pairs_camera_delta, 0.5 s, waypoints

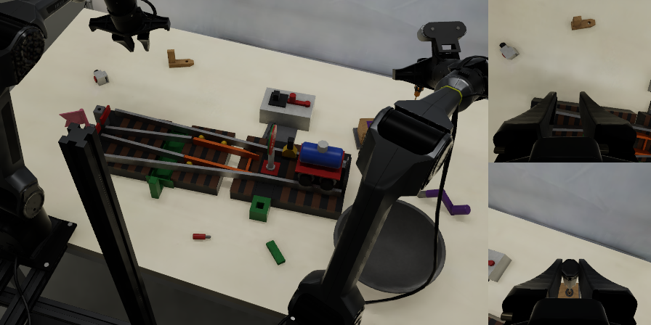R 361 -186 1112, -2 -24 97, 100 -2 2, 19. L -227 -255 1198, 9 41 91, 99 1 -10, 28. Camera 960, 0 -63 -78

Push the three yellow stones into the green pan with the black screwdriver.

R: position x=+51 y=-15 z=-33 rotation rx=+3.7 ry=+26.8 rz=+4.6 grip=-19 | L: position x=+0 y=+0 z=+0 rotation rx=+0.0 ry=-0.1 rz=-0.1 grip=+1
